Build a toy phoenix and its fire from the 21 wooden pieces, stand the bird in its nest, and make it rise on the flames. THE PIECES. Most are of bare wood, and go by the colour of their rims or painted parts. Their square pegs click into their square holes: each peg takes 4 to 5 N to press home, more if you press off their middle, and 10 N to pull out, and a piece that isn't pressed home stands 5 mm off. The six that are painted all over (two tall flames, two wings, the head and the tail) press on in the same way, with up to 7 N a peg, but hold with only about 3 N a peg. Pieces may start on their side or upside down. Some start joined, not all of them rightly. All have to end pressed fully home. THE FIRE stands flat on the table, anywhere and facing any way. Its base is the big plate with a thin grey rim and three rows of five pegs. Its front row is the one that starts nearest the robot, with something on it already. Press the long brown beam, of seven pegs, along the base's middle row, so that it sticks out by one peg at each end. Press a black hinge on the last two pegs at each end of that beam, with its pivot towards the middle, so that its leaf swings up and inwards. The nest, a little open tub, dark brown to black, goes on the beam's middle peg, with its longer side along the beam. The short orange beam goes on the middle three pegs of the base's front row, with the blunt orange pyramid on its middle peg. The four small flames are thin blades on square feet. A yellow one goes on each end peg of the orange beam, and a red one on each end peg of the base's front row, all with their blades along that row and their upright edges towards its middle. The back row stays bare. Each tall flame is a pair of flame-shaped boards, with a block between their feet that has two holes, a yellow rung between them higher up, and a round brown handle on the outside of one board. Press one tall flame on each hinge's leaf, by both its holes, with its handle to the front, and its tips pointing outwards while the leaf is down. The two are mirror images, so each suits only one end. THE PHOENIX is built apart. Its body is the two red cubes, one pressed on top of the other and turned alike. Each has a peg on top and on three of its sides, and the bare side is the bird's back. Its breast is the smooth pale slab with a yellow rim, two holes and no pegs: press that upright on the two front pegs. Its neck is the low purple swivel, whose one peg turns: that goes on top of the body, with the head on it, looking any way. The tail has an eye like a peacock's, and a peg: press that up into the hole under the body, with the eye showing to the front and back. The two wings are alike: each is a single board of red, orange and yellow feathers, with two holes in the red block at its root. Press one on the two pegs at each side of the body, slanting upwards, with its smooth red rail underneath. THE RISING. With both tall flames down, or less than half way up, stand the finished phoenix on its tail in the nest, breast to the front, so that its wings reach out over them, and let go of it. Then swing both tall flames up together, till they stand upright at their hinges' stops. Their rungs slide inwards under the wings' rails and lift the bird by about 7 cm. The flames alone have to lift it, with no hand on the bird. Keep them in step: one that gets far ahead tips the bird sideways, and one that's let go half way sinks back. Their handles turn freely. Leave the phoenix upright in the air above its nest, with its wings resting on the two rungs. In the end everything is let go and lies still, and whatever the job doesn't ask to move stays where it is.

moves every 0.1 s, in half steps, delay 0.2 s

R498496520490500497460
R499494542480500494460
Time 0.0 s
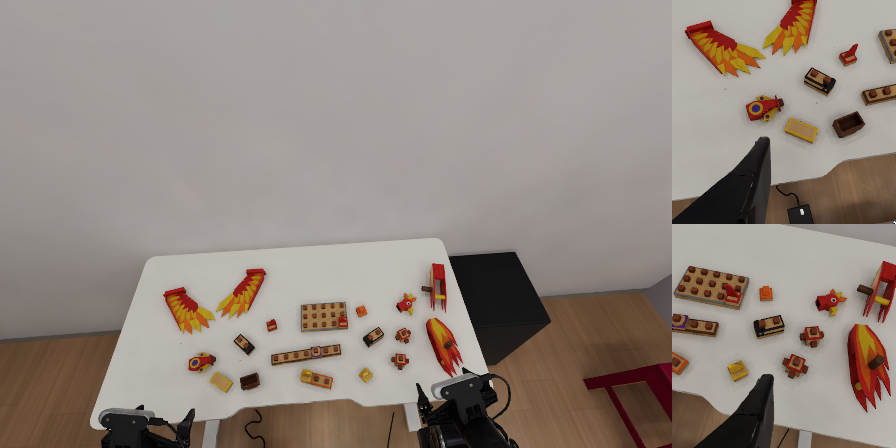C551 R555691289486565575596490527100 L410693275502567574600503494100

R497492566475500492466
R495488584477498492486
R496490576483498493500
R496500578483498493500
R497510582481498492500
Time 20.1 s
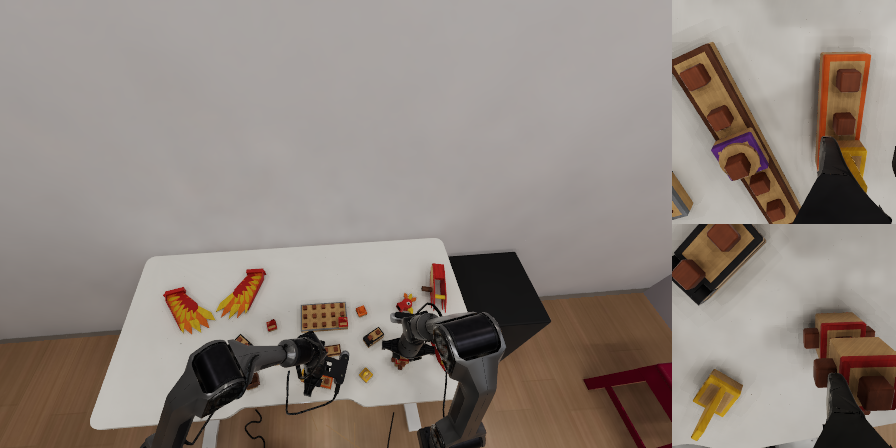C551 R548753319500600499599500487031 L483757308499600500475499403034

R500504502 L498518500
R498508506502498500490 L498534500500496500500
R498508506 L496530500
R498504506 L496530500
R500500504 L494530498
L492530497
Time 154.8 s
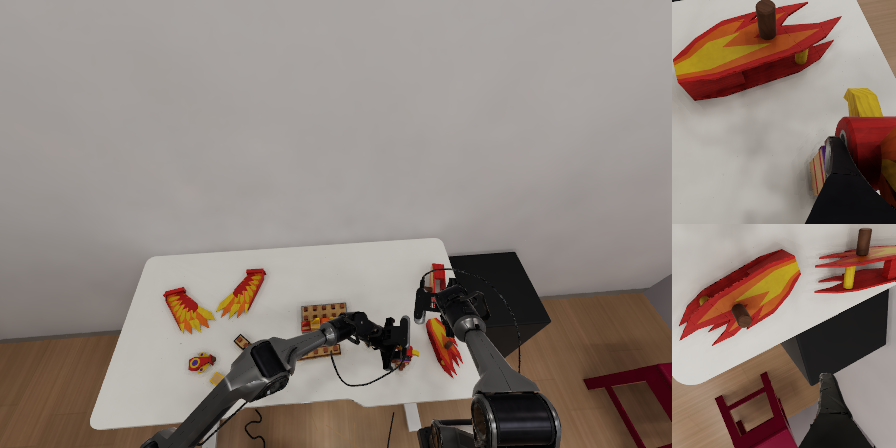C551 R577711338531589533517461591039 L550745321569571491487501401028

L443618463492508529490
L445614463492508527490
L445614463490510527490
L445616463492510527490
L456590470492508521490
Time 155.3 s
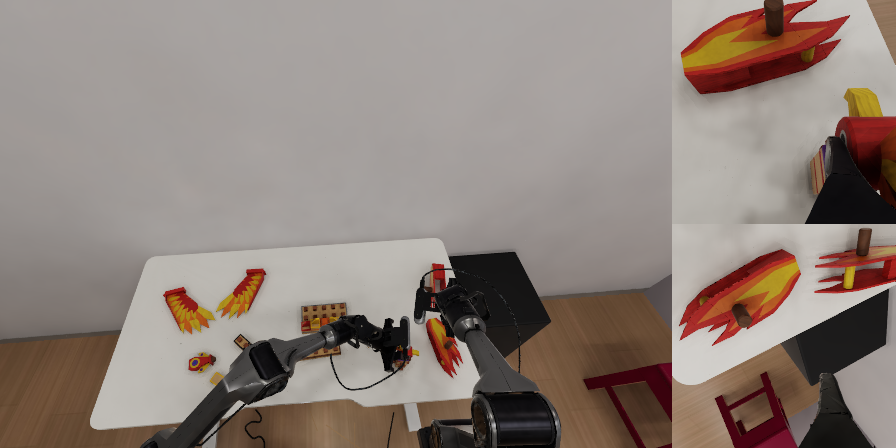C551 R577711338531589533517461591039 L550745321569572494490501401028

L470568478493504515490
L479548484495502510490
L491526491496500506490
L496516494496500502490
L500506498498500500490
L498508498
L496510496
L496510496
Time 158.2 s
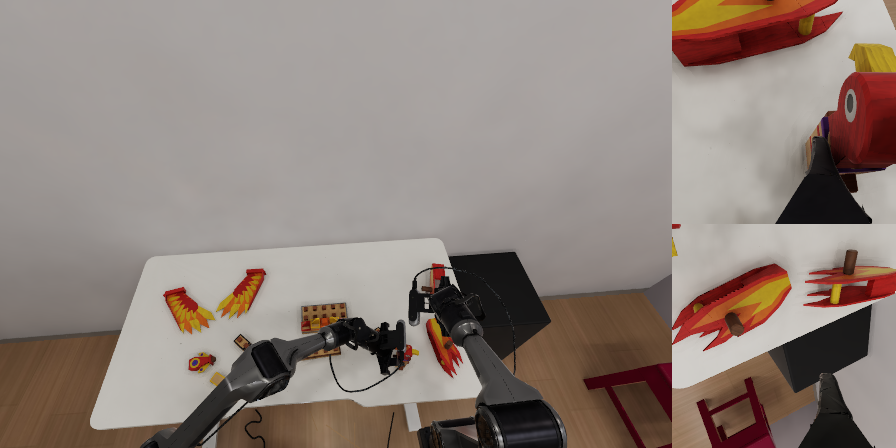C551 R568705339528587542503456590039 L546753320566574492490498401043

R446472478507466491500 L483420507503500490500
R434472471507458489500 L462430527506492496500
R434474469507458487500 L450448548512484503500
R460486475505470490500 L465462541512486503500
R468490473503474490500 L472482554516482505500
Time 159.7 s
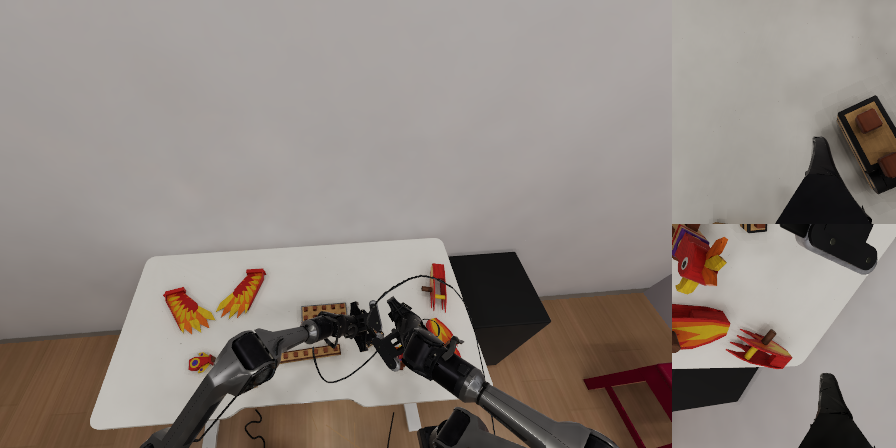C551 R539694326505576564440451563039 L524755347553579532520525405043

R469510459506460480500 L498462574540484477500
R484508473505474486500 L512460549528494472500
R486510473505474486500 L525454536525504464500
R482512469507468485500 L539452513520514455500
R477516464508462481500 L548450498516520451500
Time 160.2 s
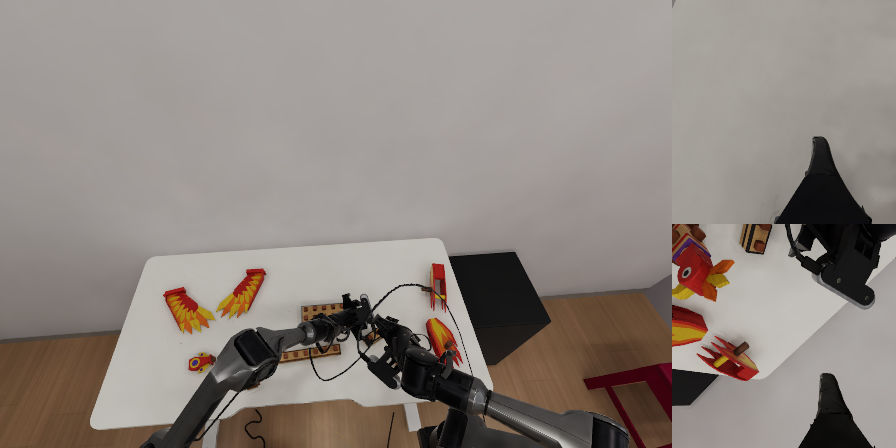C551 R532695320496574567424455546039 L522754358557565551531540414043

R477518464510462479500 L552452472506528450500
R479520464510462477500 L554454452500532452500
R483520467512462477500 L549460438491536457500
R485522467512462477500 L546464429487538461500
R486524469514462475500 L536468421481538464500
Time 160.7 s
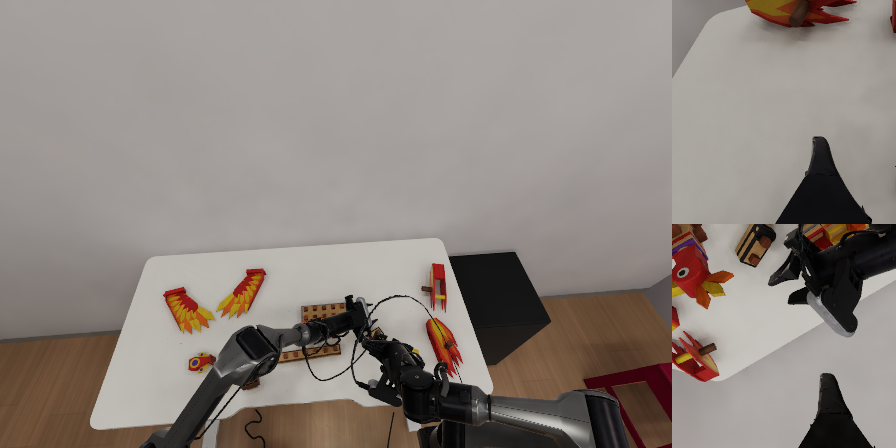C551 R525698312486571569409464519039 L530752353579545541527534410043

R488524471516464475500 L531472414476540468500
R492524475516464473500 L523476410474540472500
R494524477516468475500 L519478411474538476500
R499520486512478479500 L515476437481528482500
R504514494509488487500 L512478447485524487500
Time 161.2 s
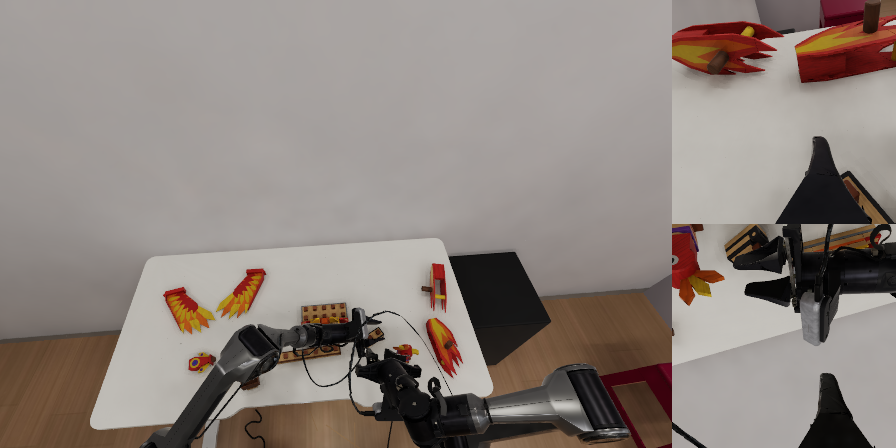C551 R521701305477567571403477490039 L534752336593534513508515401043

R508508501505496492500 L512478453487522487500
R510506503502498494500 L512476455487522487500
R510506503502500494500 L511474459487520487500
R510506503502500494500 L512470473493514489500
R508504503 L519468485497510490500
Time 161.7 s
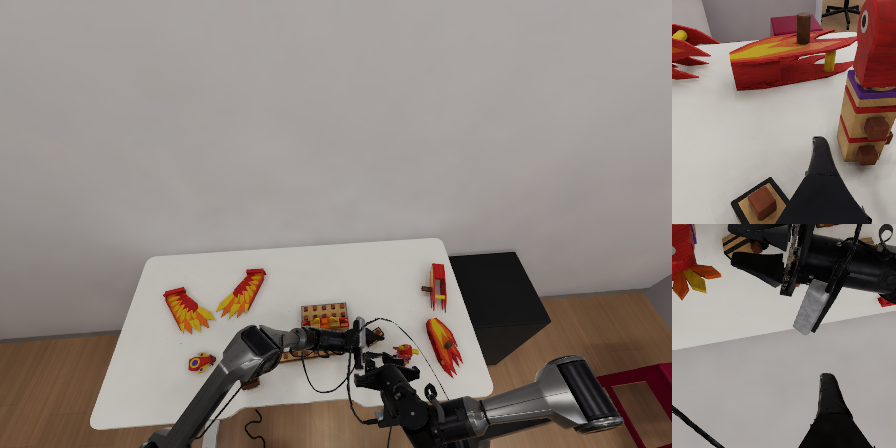C551 R521702304476566571403481485039 L535754326595531496495503400043

R506504502 L523470492499506490500
L527470492499506490500
L531470488499508490500
L533470487501508490500
L531470484501508490500
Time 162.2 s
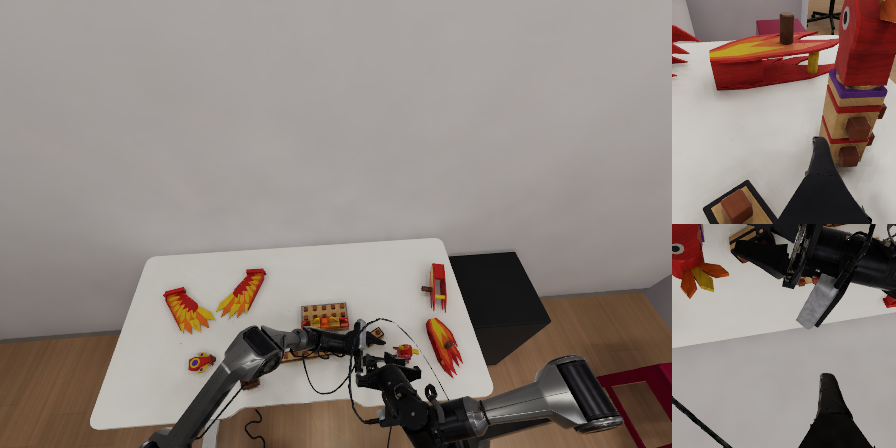C551 R522703304477566572403482485039 L536755324595530492492500400043

L525468486501506492500
L521468490501506492500
L519466493503504492500
L518466495503504492500
L519466493503504492500
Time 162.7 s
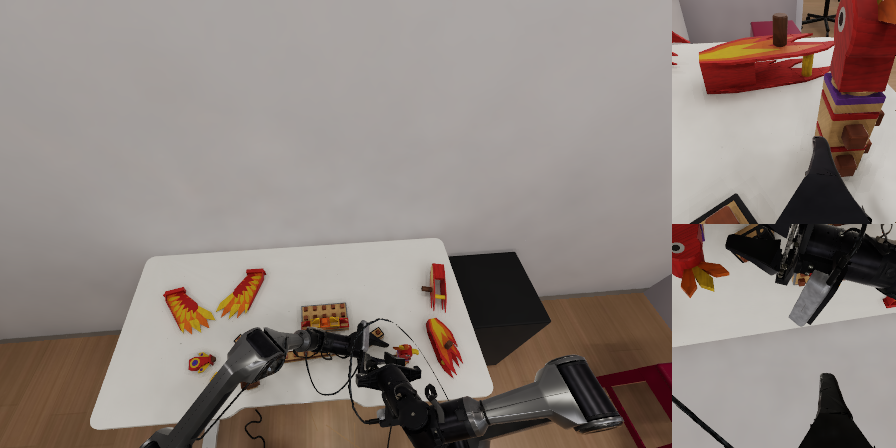C551 R522703304477566572403483485039 L538755323595530491491499400043

L519466493503504492500
L514470495503504492500
L510474499502502494500
L506480502
L502490502
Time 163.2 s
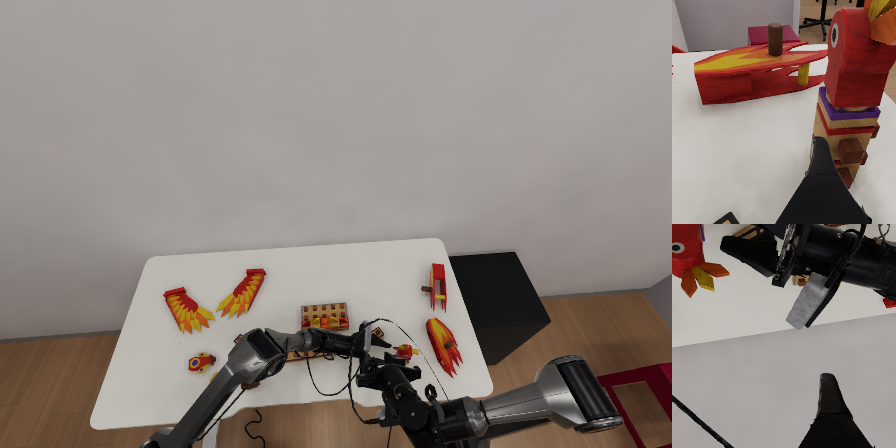C551 R522703304477566572403483485039 L540753322596527489489500401043

hold
hold
hold
L516504497500492500508
L528508496500484498508
L533510495500480500500
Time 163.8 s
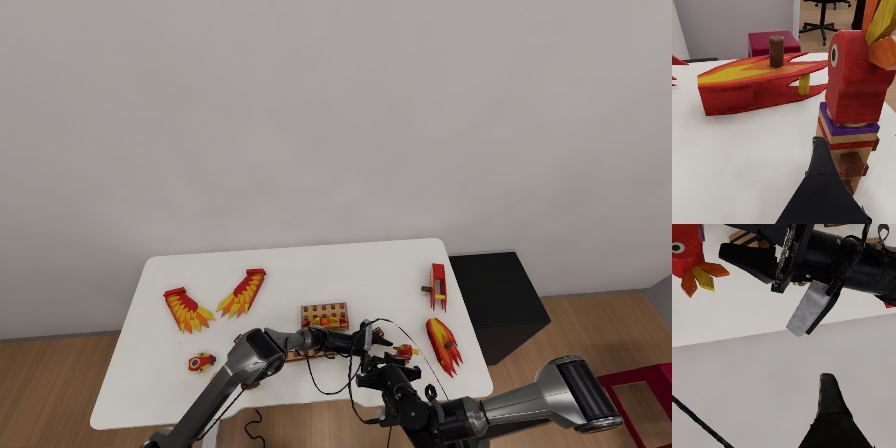C551 R522703304477566572403483485039 L540751322596526490489500401047

L526516498500484502500
L518526499498490504500
L512528503498494506500
L512526503500496504500
L508520505
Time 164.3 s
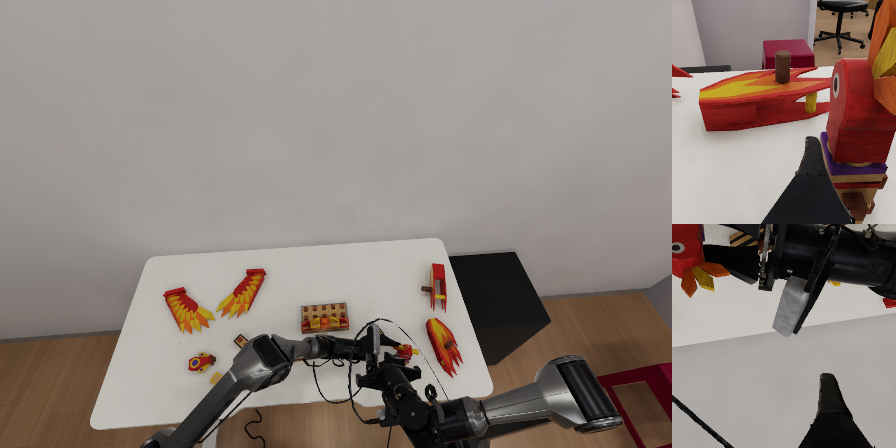C551 R522703304477566572403483485039 L547751321597524497497500400051

L510518503
L512520503
L512520503498496506500
L506520502498496506500
L500518504498496504500
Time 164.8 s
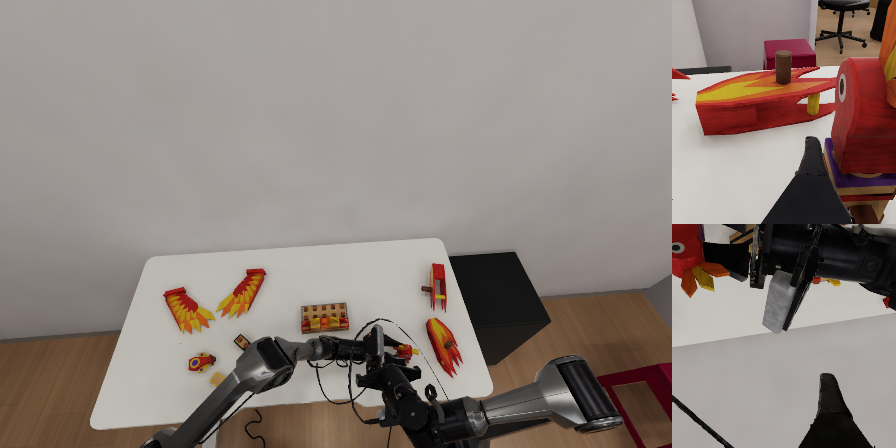C551 R522703304477566572403483485039 L550751321597524497497501400051

L498518504
L498518504
L498516504
L498512504
L498508502
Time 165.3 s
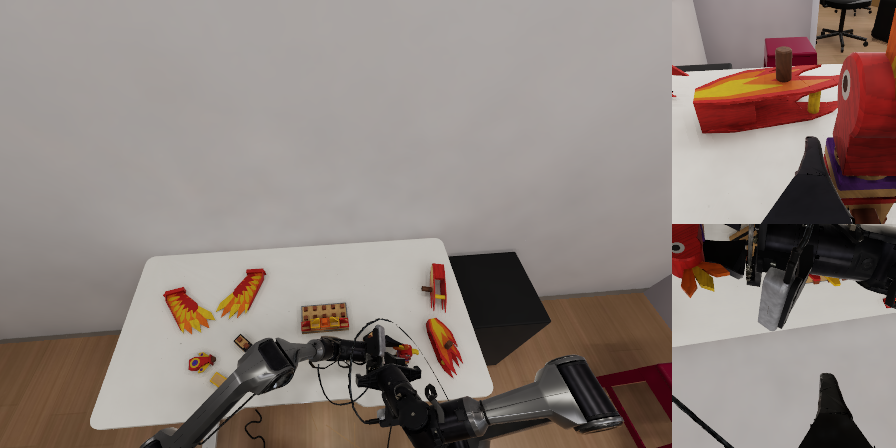C551 R522703304477566572403483485039 L550753321597525498498500400051

L498504502
hold
hold
hold
L500502500500500502460
L500502500500500502460
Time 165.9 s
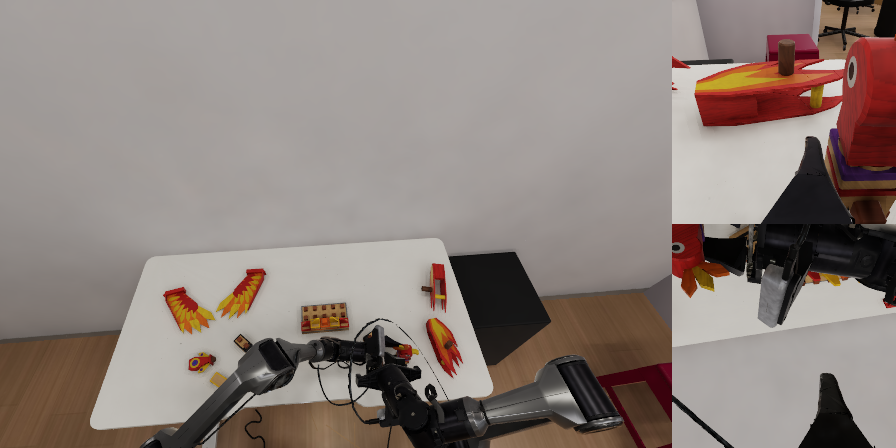C551 R522703304477566572403483485039 L550754321597525498498500400051

L500500500500500500464
L500500500500502500470
L500500500500502500470
L500500500500500500470
hold
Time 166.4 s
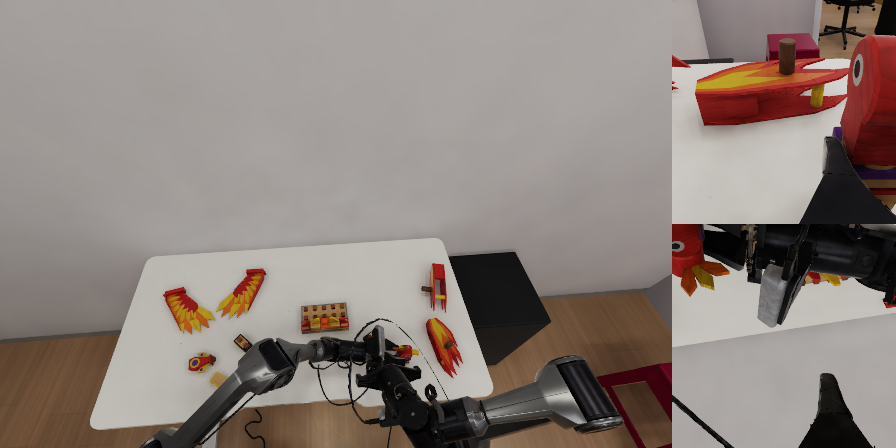C551 R522703304477566572403483485039 L550754321597526498498500400031

hold
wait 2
R495510512500500500535 L498480502
R492520523500500500535 L496458504
R490524527500500500520 L504436520498498494490
R490522525 L515418535499498488490
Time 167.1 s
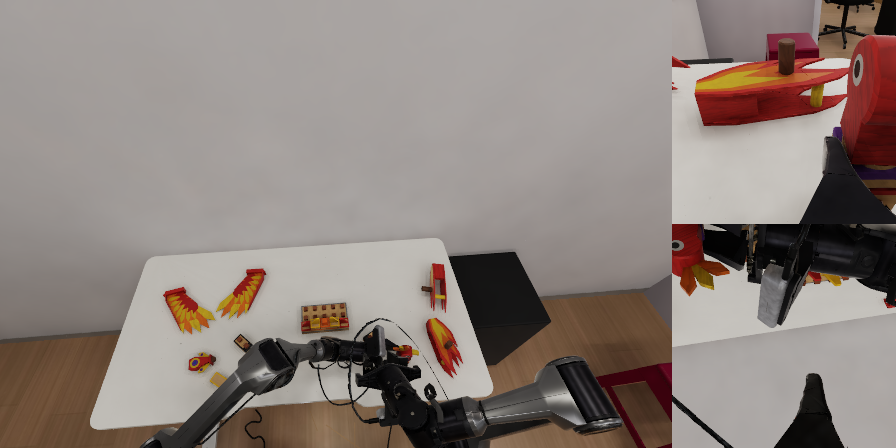C551 R521704306478566572403483485072 L549753321596527499499500400031

R492518519 L519420542499498486490
R495510512 L516412547499496484490
R498506506 L514406549497496484490
L514400549495498484490
L509418537497498488490
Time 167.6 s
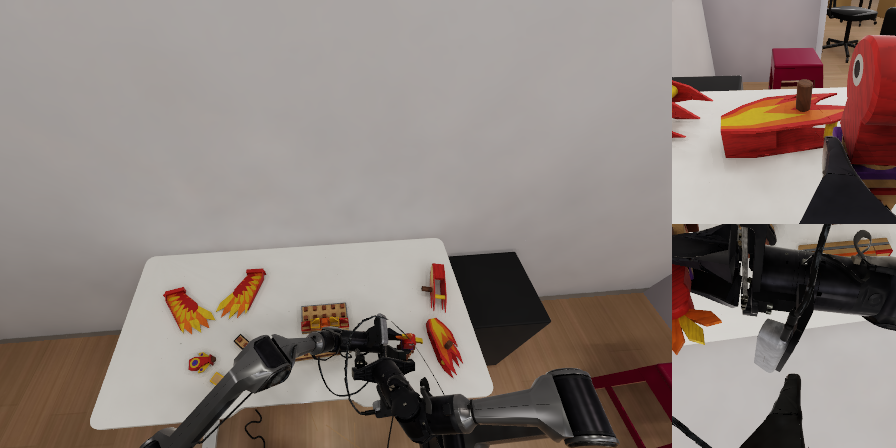C551 R520708309477566572403484483074 L552741328598520500500498400031

L503418534495498490490
L497412534491498489490
L495400540489498489490
L495416534493498489490
L488414529489498493490
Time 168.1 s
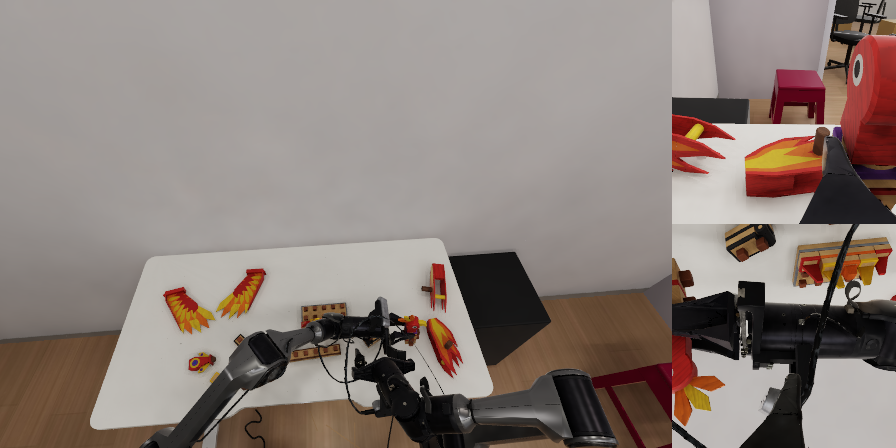C551 R520708310477566572403484484074 L553728334599515501502492400031

L478412524484498497490
L472404526478498496490
L476426520484498497490
L463436513476496502490
L450440502469496508490
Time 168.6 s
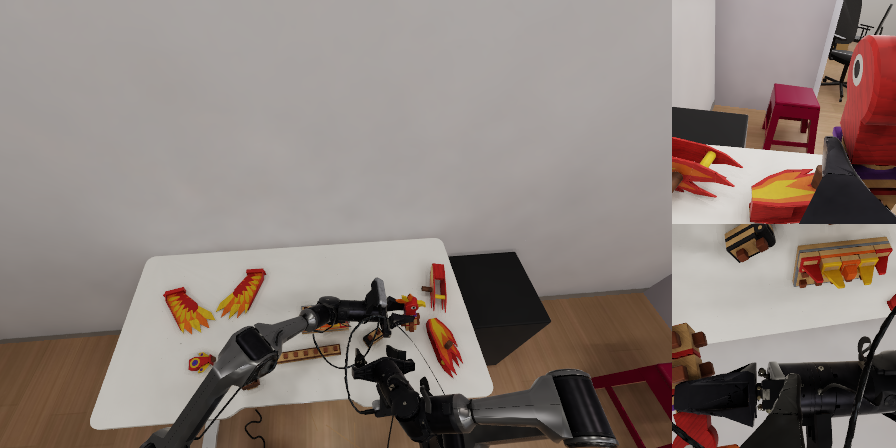C551 R520708310477566572403483484074 L550712340599511501503481402031

L454448500471498508490
L446452494469496510490
L437460483465496513490
L426474468459494517490
L423482462459494517490
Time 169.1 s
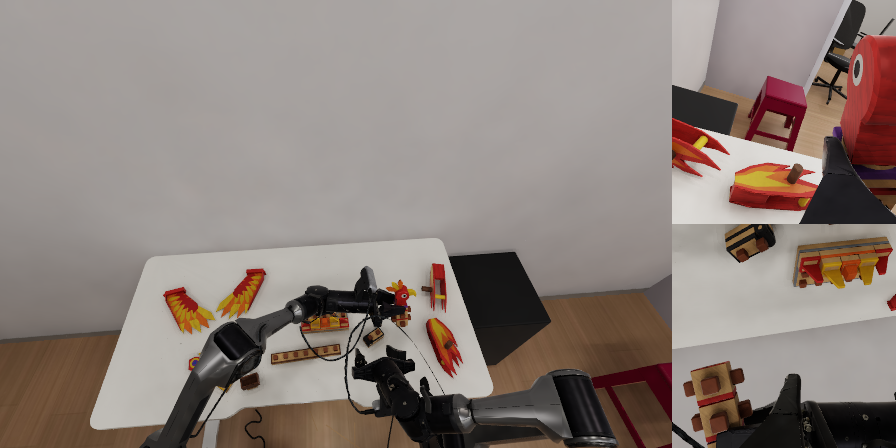C551 R520708310477566572403483484074 L541704338598519500508461408031

L444488471471494512490
L452496474477496510490
L456498472481496511490
L456500472481496511490
L462498477483496509490
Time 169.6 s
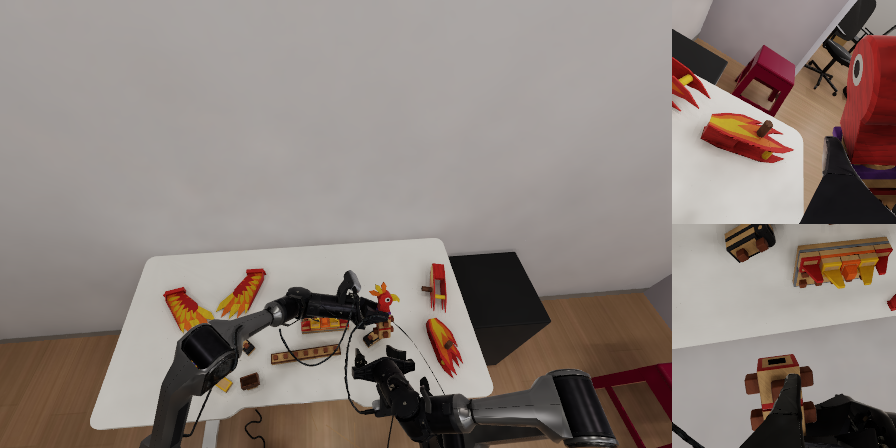C551 R520708310477566572403483484074 L529703331596528498515443419031

L473496484490496505490
L477496488492498503490
L481496488494498504490
L481496488494498504490
L483496489494498502490
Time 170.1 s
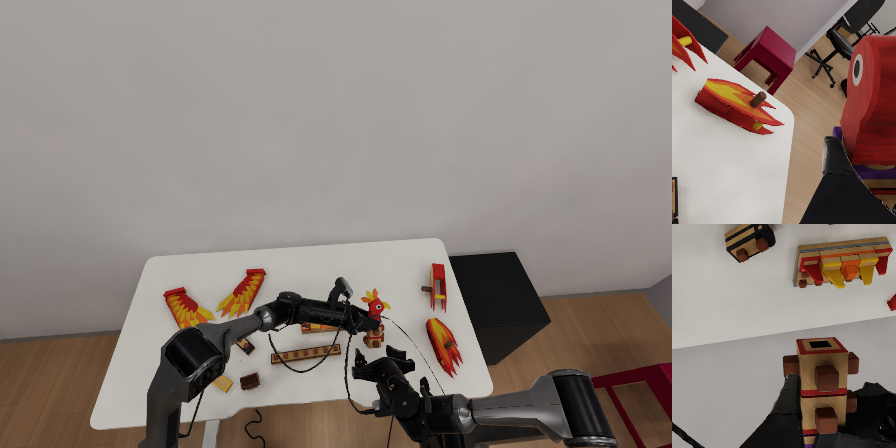C551 R520708310477566572403483484074 L524705327594533497520437425031

L483496491496498502490
L483496491496498502490
L485494493
L488492497
L492490501
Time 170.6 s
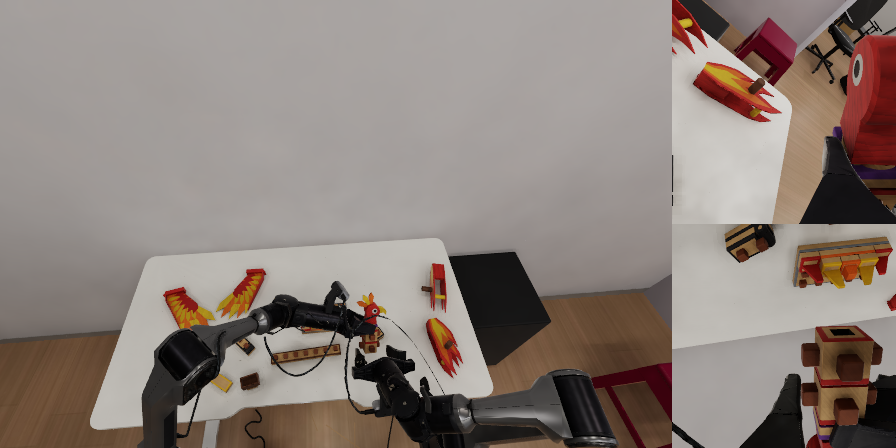C551 R520708310477566572403483484074 L521705324594535496522434428031

L494490502
L496490502
L496492500
L498496500
hold
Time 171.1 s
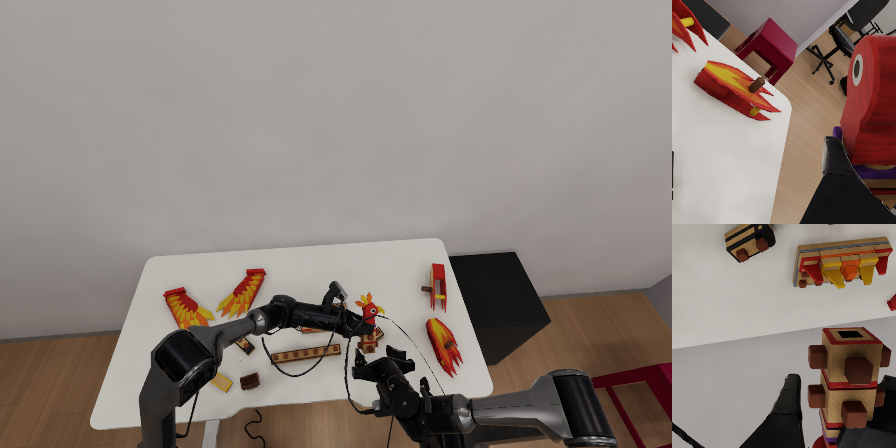C551 R520708310477566572403483484074 L520704325594535497522434428031

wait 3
R495510512502500500500
R492518521504500500500
R490520523
R490518521
R491516517502500500500
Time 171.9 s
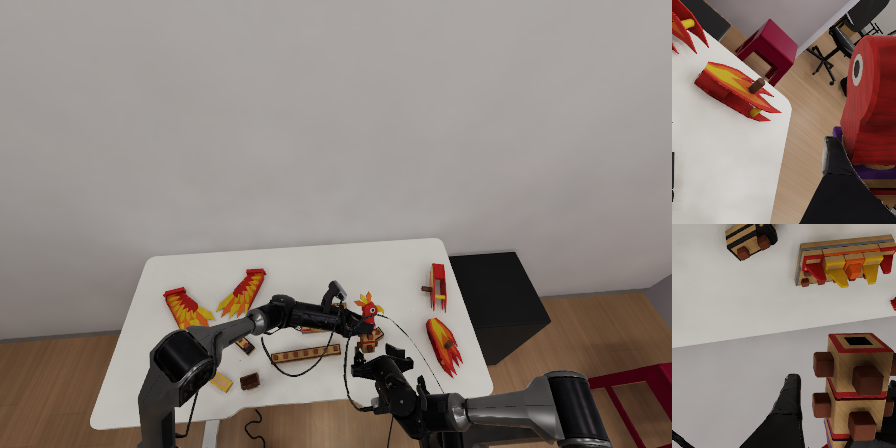C551 R519710312478565573402484484074 L520704325594535497522434428031

R493514513
R493512513
R495508510
R497508510
R497510510
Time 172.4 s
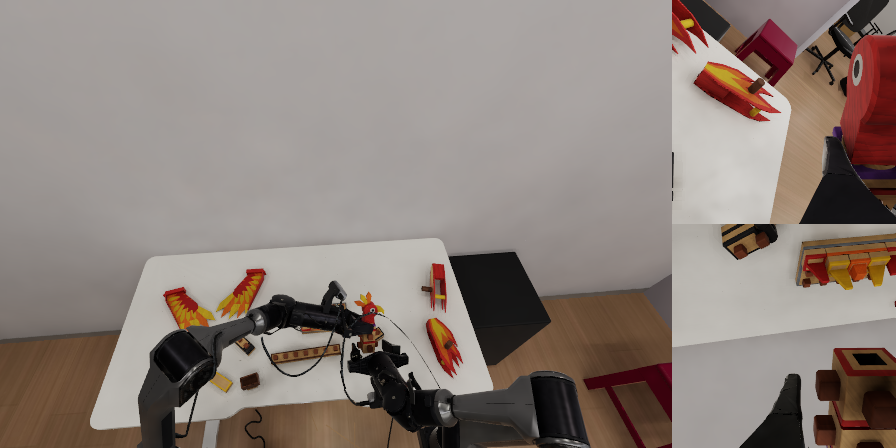C551 R518713315478564573402485484074 L520704325594535497522434428031

R497510510
R498506506
R498504504
R500502502
hold
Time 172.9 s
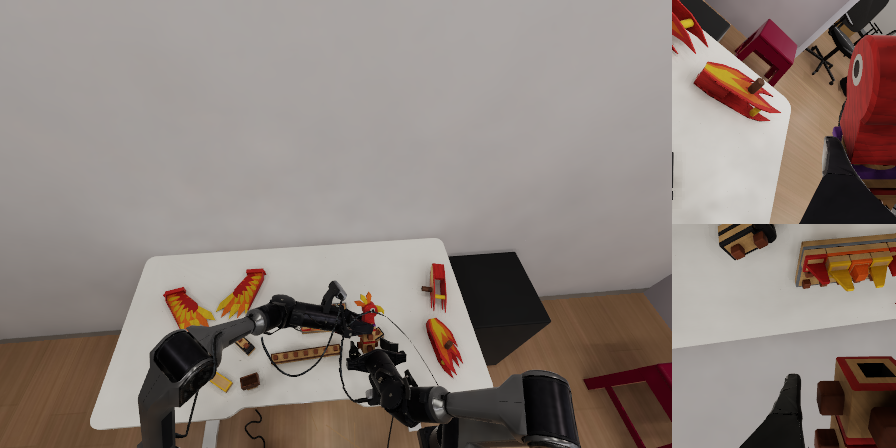C551 R517715317478564573402485484074 L520704325594535497522434428031

hold
hold
R502500500500500500460
R502500500500500500460
R500500500500500500460
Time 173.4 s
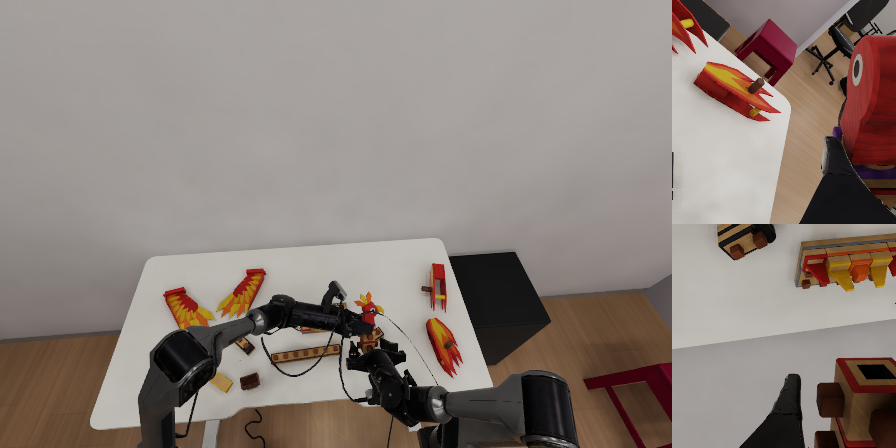C551 R517715317478564573402485484060 L520704325594535497522434428031

R500498500500500500460
R500498500500500500460
R500500500500500500460
hold
hold
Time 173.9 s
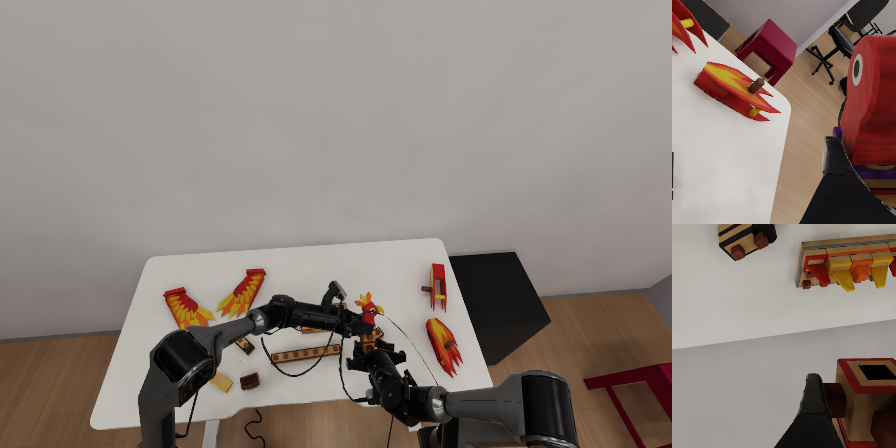C551 R517715317478564573402485484053 L520704325594535497522434428031

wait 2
L500500500500500500514
R498500500 L500500502502498500514
R496500500 L502500502502498500511
R496500502
R496500502 L480496504
R496498502 L459488505
R496498502 L437480511502494500500
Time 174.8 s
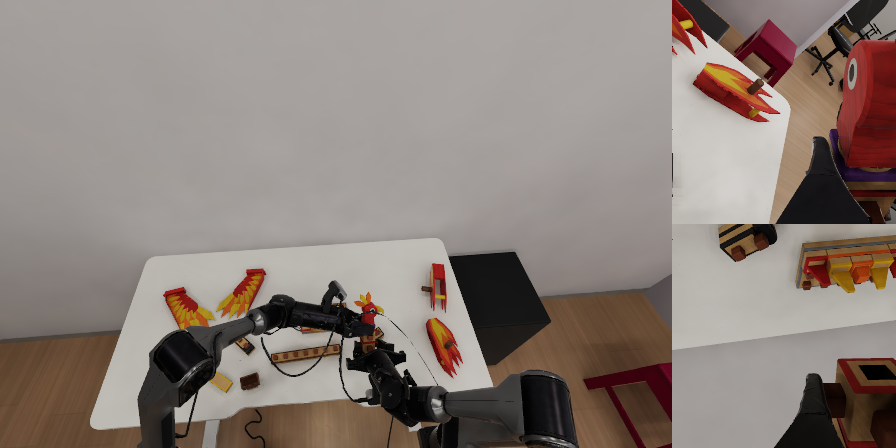C551 R517716317478565573402486484053 L520704324594534497522434428043

R496496502 L422476516504492502500
R496496502 L433480513504494502500
R496496502 L439486529506484502500
R496496502 L444490546506476504500
R496496502 L450494548506474504500
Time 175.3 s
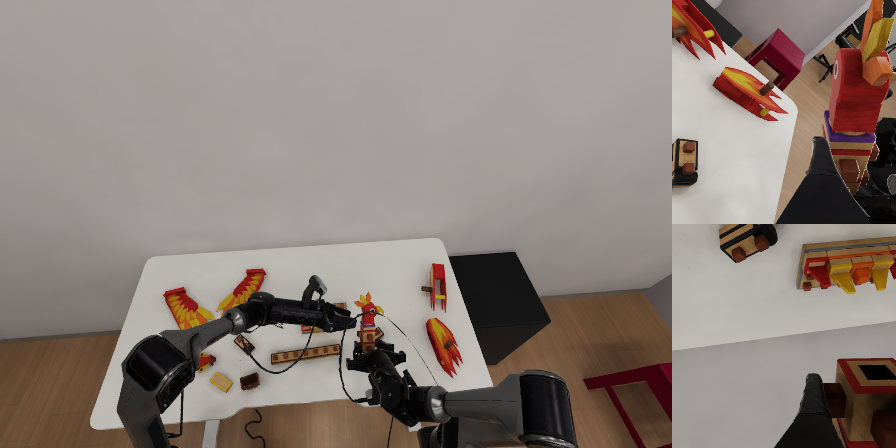C551 R517716317479565573402486484053 L507699328594534504526436428043

R502496502496510506490 L447494560507468507500
R510496503491520511490 L442496568509464507500
R514498503489522513490 L449498560507468507500
R514500503487524515490 L443498562507468507500
R512498503486528519490 L437498563507466509500
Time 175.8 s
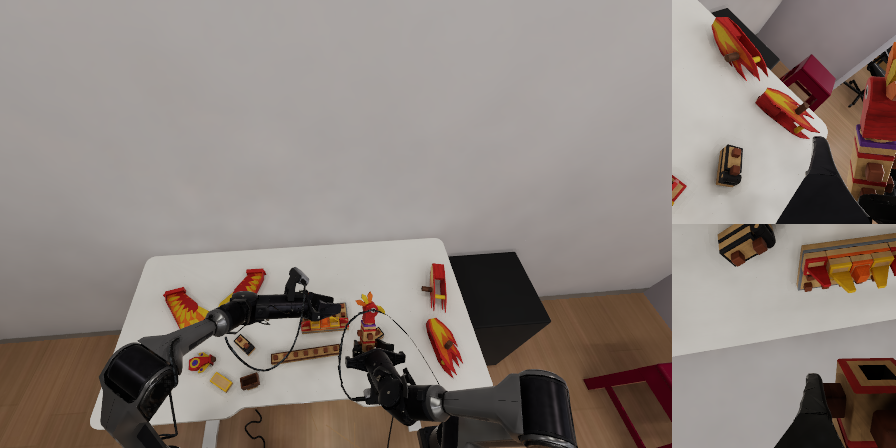C551 R518716317481567572402482491053 L496697338590537524542440432043

R506498500487524517490 L443500558505468508500
R502498500486526519490 L437502557505466508500
R500500498484526519490 L431502559505464508500
R498500498485524517490 L436502551505468508500
R496504498485524517490 L430502549503468510500
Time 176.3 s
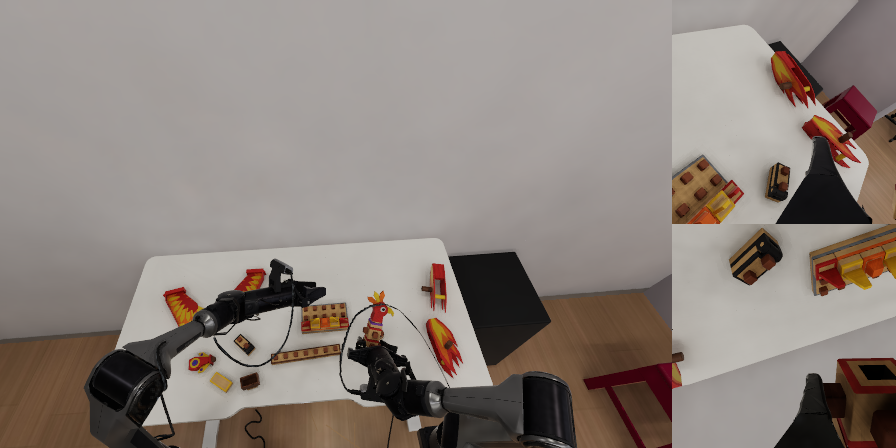C551 R519716318487571569405472510053 L485696349581539544558445440043

R492508495483526517490 L424504548501466510500
R492508495483524515490 L428504542501468510500
R488510495483524517490 L422506542501466510500
R484512495481526517490 L417508539501466512500
R482512495483522515490 L423508536499468512500
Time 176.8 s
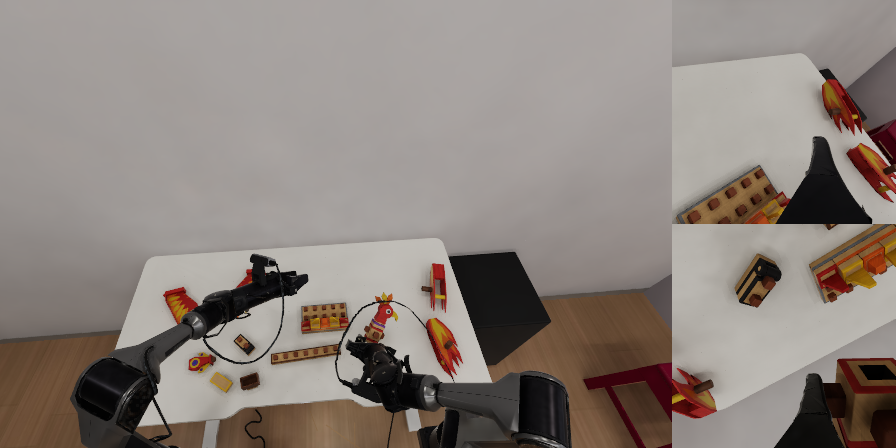C551 R518716317491577563411465530053 L471695358568542561573450453043

R478512494483524515490 L419508532499468512500
R476514494481526517490 L413508529497466512500
R476512496483524515490 L418510524497470512500
R472514496481524515490 L414512519495468512500
R468516495481526515490 L411512515495466514500
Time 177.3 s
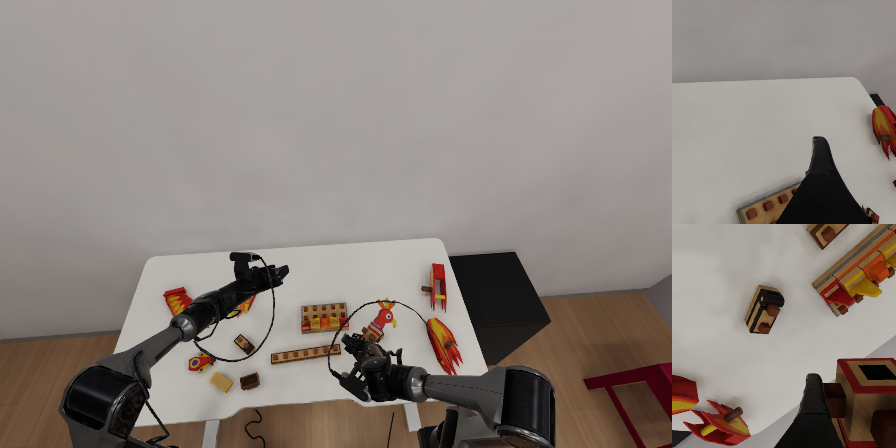C551 R515719317494583556421462548053 L456696364550546573584455471043

R468516495481524515490 L417512513493468511500
R466520493481524515490 L413512507493468511500
R462522495481526515490 L409514503491468511500
R462520495483524515490 L414516499491472511500
R456524495481526515490 L412516495489470511500
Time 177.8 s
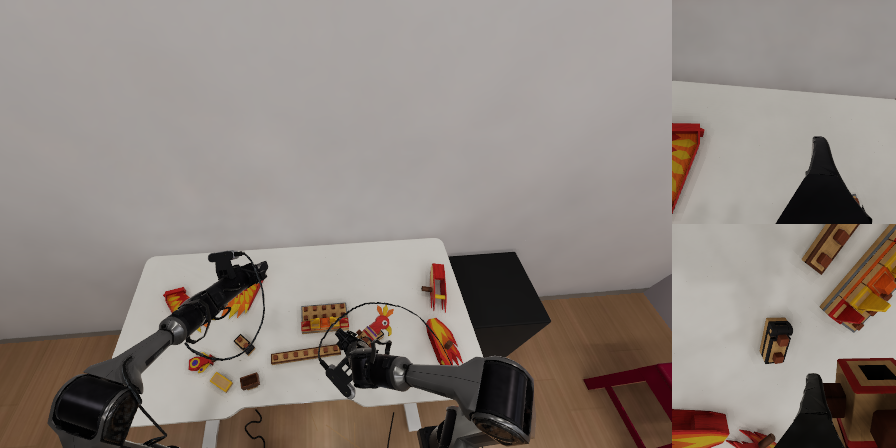C551 R509723316497589546433464565053 L439697366530552580591461491043

R452528494479526514490 L411518489487468511500
R454526496481524513490 L419518487487470511500
R450532496481524513490 L417520481487470511500
R446536496479526512490 L414520475487468511500
R450536496481526513490 L420518476487470509500
